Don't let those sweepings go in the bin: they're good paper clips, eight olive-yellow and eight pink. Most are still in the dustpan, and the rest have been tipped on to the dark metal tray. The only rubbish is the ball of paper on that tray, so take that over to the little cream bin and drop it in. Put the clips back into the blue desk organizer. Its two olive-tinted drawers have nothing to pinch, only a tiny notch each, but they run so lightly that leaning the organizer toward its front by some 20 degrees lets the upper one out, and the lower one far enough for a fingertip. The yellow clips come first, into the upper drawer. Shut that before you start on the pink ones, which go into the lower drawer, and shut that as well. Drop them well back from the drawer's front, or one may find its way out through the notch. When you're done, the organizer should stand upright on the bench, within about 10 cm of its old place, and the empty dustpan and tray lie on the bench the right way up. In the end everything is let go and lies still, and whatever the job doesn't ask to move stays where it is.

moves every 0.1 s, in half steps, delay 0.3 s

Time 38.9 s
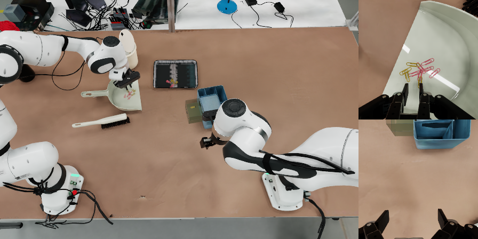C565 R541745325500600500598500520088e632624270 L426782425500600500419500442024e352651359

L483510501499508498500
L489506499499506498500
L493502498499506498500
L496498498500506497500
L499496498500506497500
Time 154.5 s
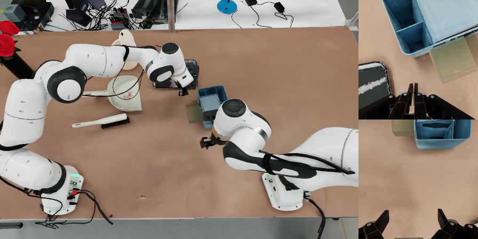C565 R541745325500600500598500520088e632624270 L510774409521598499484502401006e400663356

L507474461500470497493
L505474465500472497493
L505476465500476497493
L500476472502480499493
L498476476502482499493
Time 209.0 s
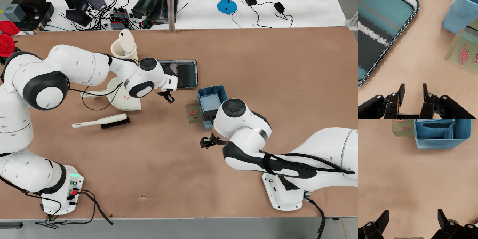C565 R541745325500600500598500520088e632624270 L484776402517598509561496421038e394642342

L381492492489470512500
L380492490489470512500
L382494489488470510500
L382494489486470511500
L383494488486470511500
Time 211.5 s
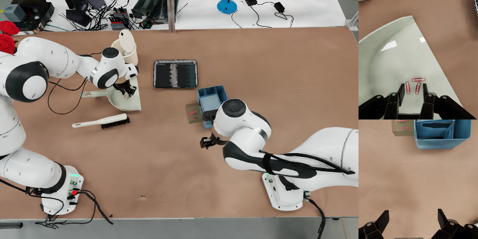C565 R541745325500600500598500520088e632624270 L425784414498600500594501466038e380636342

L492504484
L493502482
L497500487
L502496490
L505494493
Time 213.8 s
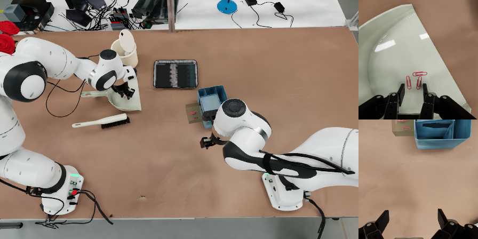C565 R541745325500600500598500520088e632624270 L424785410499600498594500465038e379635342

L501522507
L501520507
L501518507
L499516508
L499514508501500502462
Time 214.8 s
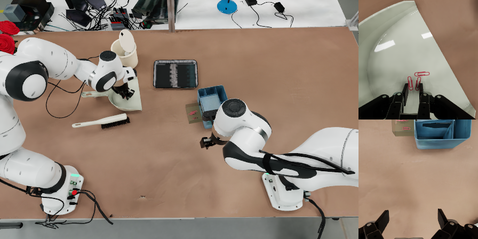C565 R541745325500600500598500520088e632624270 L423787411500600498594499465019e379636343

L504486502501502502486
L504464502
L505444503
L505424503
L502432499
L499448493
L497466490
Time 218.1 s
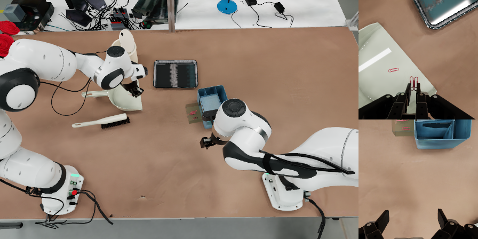C565 R541745325500600500598500520088e632624270 L441771404504600501587497450014e380630333

L599506494511528491490
L600510495511528491490
L601510494509528492490
L601510494509530492490
L604510494511530491490
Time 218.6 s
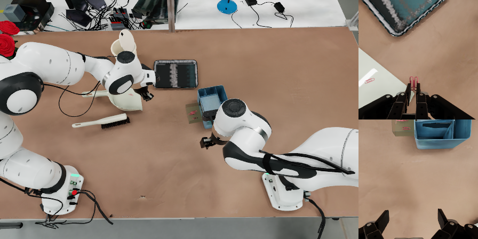C565 R541745325500600500598500520088e632624270 L457770398508600503577496436014e383631333

L604510494511530491490
L604512494511528491490
L606512493508528491490
L606512493510528490490
L607512494510530490490
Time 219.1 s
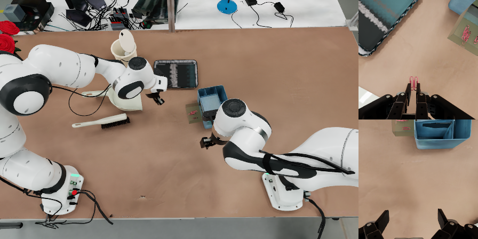C565 R541745325500600500598500520088e632624270 L473770393513599505564495423014e388633334

L606512493510530490490
L607512492510528490490
L609512490510528490490
L609512490511528491490
L607512492509528492490
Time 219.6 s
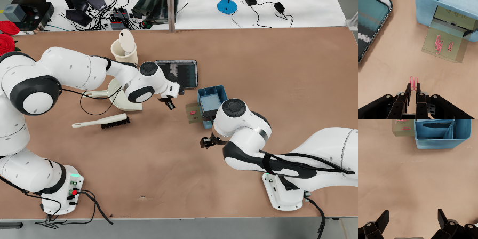C565 R541745325500600500598500520088e632624270 L490770388519598506549496413014e393638337

L582512499508520494490
L575514503506518492490
L566514505506516495490
L563512505506516495490
L559512503506514495490
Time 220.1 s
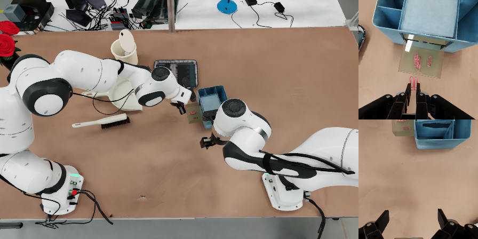C565 R541745325500600500598500520088e632624270 L505770383524597506534497406014e399642339

L552512504506512495490
L545512504505510496490
L539512507505508496490
L538510508505508496490
L538510508505508496490
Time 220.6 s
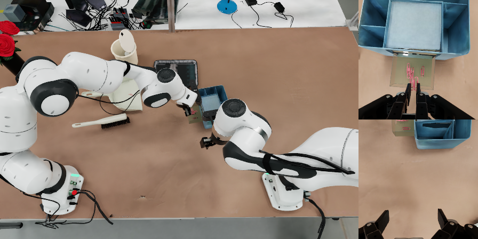C565 R541745325500600500598500520088e632624270 L513770381527596505526498403014e402646340

L536510506505508496490
L532512507505506496490
L528512508
L523512509
L519510510
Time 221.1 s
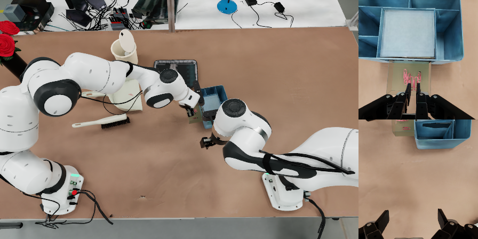C565 R541745325500600500598500520088e632624270 L517770381529596505522498402014e403647341

L519510510
L517510512
L516510510
L512508508
L507504505
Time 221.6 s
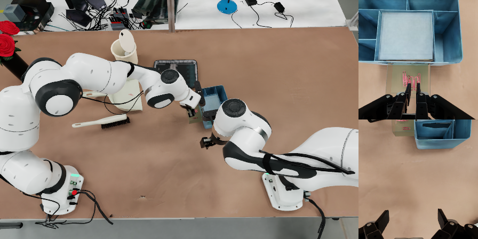C565 R541745325500600500598500520088e632624270 L518771381529595505520499402014e404648341

L501502504
L498498504
L497498503
L496498501
L496498498
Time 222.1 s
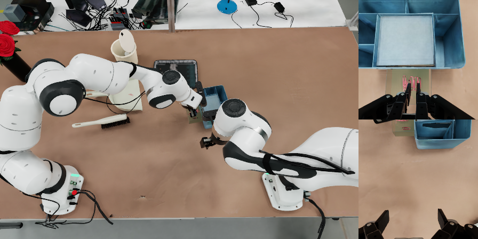C565 R541745325500600500598500520088e632624270 L520772382530595506519500402014e405650342

L496498498
L496496498
L496496498
L496496498
L496496498
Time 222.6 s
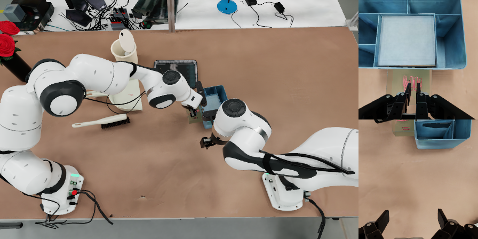C565 R541745325500600500598500520088e632624270 L520772382530595506520500402014e405650342

L496496498
L496496498
L496498498
L496498498
L496500498
L496500498
L495502497
L496502498
L496500498
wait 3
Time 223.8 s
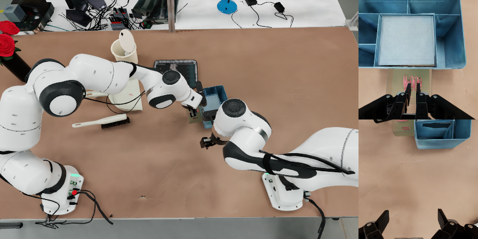C565 R541745325500600500598500520088e632624270 L520772382530595506520500402014e405650342

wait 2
L500520500
L500538500
L501556502
L508566501
L513556500
L516540500
L518522503499500498514
L519512505499500498510
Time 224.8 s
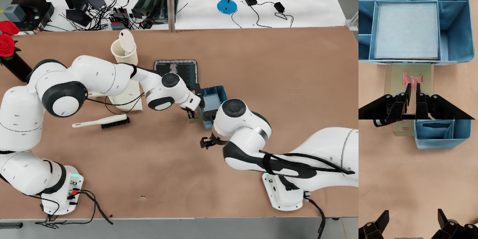C565 R541745325500600500598500520088e632624270 L518777382529596507520501402014e406651342

L519508507500500497510
L518508506
L514484504
L511458504
L486442509498502501500
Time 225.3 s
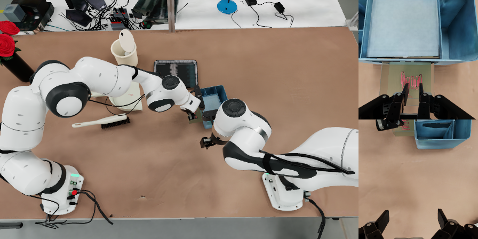C565 R541745325500600500598500520088e632624270 L518780381529595506520500402024e407653343

L462436511499506506500
L427452516498510510500
L403468518496514514500
L388486515494518515500
L381494510494518515500
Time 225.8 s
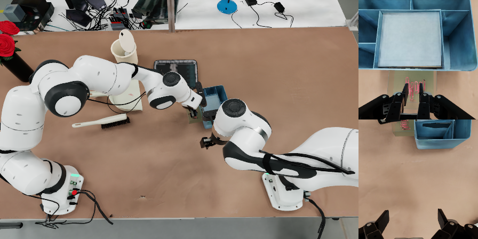C565 R541745325500600500598500520088e632624270 L520775385531595508520501402024e406652343

L383496506494520515500
L385494502494520515500
L386492501494520515500
L388490499496520514500
L388490499496520514500
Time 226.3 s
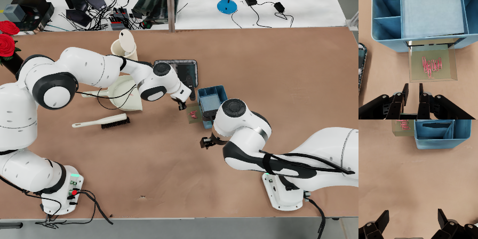C565 R541745325500600500598500520088e632624270 L505774393525597506512503401024e398648346

L385490499496520514500
L385490499494520515500
L386490501494520515500
L389488501496520514500
L391488500496520514500
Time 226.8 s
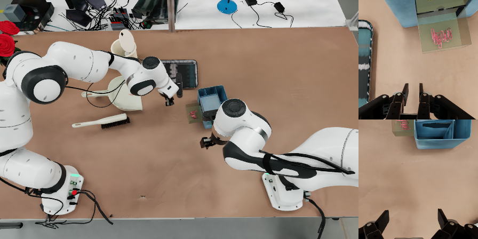C565 R541745325500600500598500520088e632624270 L488776399519598504503504400024e390645348

L391490500496520514500
L389490498496520514500
L391490500496520514500
L391490500496520514500
L392490501496520514500
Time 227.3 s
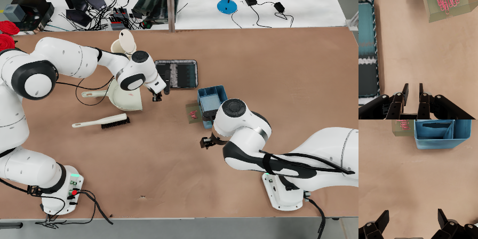C565 R541745325500600500598500520088e632624270 L471777405513599503494503400024e383643349

L392490501497522515500
L390490502497522515500
L390490502497522515500
L393494503497520515500
L399498500497520515500
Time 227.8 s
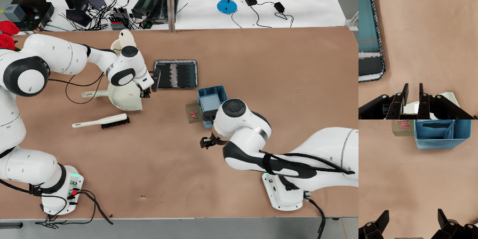C565 R541745325500600500598500520088e632624270 L455779411507600501485502401024e377641349

L420498494497516513500
L431502489496512511500
L442504486496510508500
L446504485496508508500
L455502483497508505500
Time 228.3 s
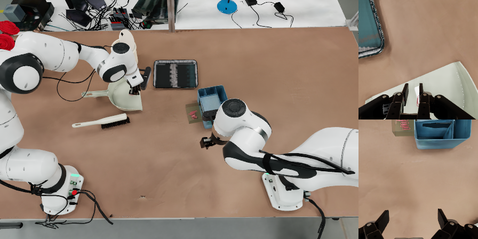C565 R541745325500600500598500520088e632624270 L441780416502600501477501403024e373641350

L460502483497508505500
L465504482497508503500
L466506484497508503500
L467508486497506503500
L469510487498506501500
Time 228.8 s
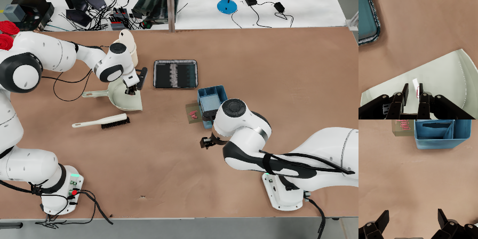C565 R541745325500600500598500520088e632624270 L435782417500600501476500403024e372641350

L473510489498506501500
L479508487497506500500
L486504486497506500500
L489502486499508498500
L490500485499508498500
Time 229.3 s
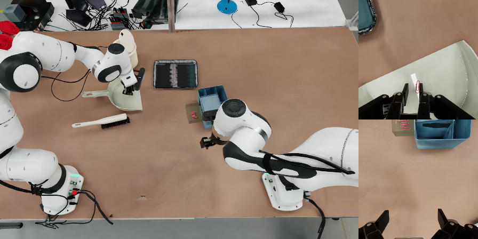C565 R541745325500600500598500520088e632624270 L431784418498600500476500403024e371641351

L490500485499506498500
L490500485499506498500
L490498485
L493496488
L495492491
L501490494
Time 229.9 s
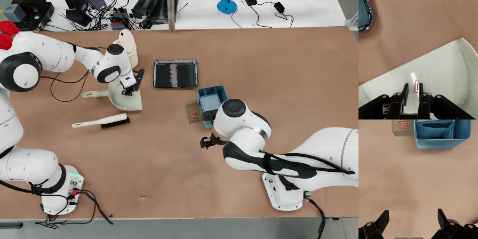C565 R541745325500600500598500520088e632624270 L430785417499600500474500403024e370641351

L502488496
L500492497
L500494497
hold
hold
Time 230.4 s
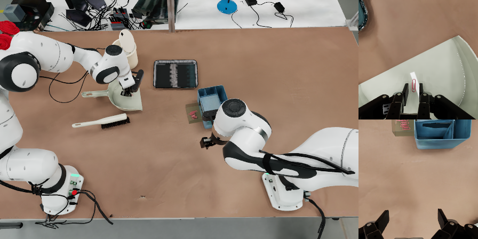C565 R541745325500600500598500520088e632624270 L430785416499600500473500404024e370641350

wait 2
L500506500
L498508501
L498512501
L498514501
L500516503
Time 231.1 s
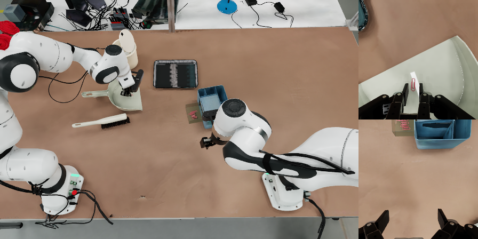C565 R541745325500600500598500520088e632624270 L430784416499600500473500404024e370640350

L501518504
L499520506
L501522507
L501526507
L502526509
L502526509
